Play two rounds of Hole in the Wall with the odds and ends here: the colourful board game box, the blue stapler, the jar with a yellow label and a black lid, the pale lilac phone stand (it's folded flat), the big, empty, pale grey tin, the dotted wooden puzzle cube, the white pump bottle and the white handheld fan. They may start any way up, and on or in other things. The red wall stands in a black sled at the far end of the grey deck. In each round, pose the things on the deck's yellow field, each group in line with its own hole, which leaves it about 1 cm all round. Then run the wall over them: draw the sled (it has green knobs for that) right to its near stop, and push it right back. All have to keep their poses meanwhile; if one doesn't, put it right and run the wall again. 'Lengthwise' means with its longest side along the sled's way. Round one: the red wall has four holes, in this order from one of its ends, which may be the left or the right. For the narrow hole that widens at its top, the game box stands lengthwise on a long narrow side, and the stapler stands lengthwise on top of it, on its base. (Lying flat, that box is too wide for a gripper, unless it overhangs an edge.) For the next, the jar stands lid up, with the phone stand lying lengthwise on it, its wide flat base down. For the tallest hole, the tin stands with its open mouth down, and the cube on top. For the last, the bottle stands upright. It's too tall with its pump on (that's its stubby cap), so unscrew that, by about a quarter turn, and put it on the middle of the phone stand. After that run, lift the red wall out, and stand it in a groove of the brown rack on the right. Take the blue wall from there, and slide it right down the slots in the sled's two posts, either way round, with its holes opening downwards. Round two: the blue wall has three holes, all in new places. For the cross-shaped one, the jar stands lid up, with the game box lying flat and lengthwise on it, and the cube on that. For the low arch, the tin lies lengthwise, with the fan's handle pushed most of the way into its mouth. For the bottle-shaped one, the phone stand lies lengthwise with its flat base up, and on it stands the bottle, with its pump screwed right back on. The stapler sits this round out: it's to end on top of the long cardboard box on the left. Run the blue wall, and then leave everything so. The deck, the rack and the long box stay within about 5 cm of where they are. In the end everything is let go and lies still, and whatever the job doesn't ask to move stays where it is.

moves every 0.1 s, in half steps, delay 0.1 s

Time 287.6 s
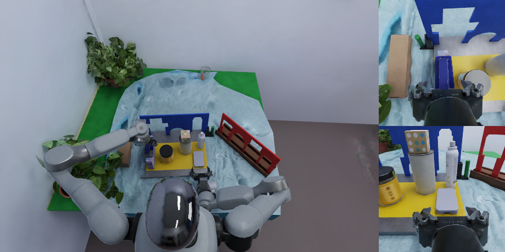C557 R518835393497551586600500504088e605761330 L439809415499596527600500502086e369711342

L501536511
L500528503500498500460
R497502498 L498512499500498500460
L500502500500500500460
L501502498500500500460
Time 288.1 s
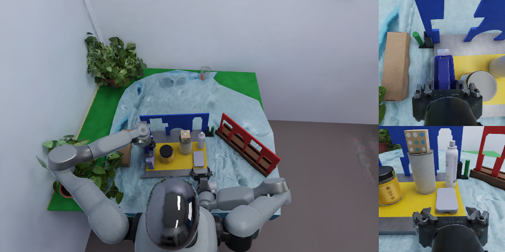C557 R518836393497551586600500504088e605762329 L439815416499596527600500502056e370713344

L501502498500500500460
L501502498500500500460
L500502500500500500460
L500490500
L500478497
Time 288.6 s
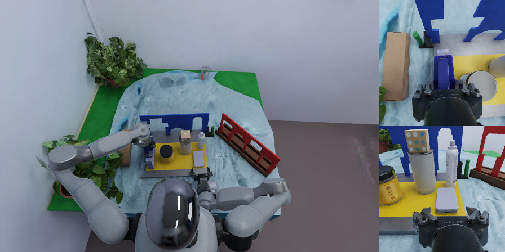C557 R518836393496551586600500504088e605762329 L439815416499596527600500502055e370713344

Re503512487 L500470500
Re503514482 L503468502
R504502501 L503474502
L502478501
L500482503
